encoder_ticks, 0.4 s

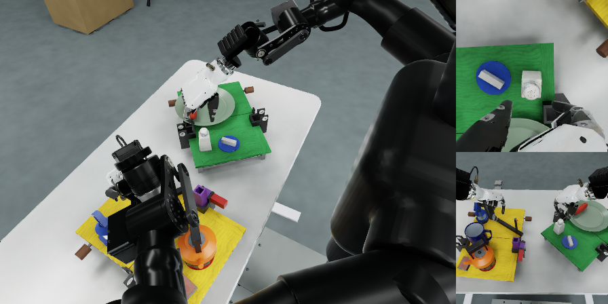R joints 93 -26 -10 75 -84 23 0, 479 -80 114, -7 8 -99, 74 68 0, 44, tips -16 113 201, -17 172 214, -29 117 165, -49 121 160, -70 124 156. L joints -77 44 -13 -89 66 -35 29, 449 159 122, -16 -33 -93, 97 -23 -8, 35, tips 20 102 206, 21 168 209, 30 114 157, 51 119 153, 72 124 149. Camera 112 398 697, 33 -55 -77, -86 -51 0
3108,1748,1939,2900,1088,2308,2048,44,-16,113,201,-17,172,214,-29,117,165,-49,121,160,-70,124,156,1166,2548,1898,1035,2802,1651,2374,35,20,102,206,21,168,209,30,114,157,51,119,153,72,124,149

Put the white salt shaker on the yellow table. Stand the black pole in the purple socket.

3108,1748,1939,2900,1088,2307,2048,50,-16,113,201,-17,172,214,-29,117,165,-49,121,160,-70,124,156,1126,2396,2038,1119,3135,1628,2293,35,20,102,206,21,168,209,30,114,157,51,119,153,72,124,149
